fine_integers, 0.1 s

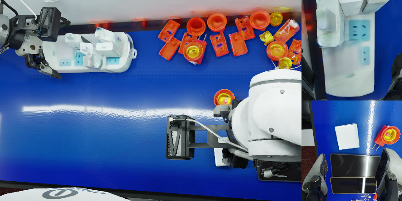R 229 -126 136, -1 37 -93, 100 3 0, 78. L 435 275 47, -2 -54 -84, -100 1 1, 118. Camera 155 -201 848, 19 29 -94, 6 -96 -29
22896,-12605,13599,-19797,-20416,-3769,7781,43511,27492,4745,18796,-19015,5428,11843

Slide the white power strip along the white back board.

22901,-12605,13599,-19788,-20424,-3759,7848,42646,28546,9886,18804,-17720,6830,11860
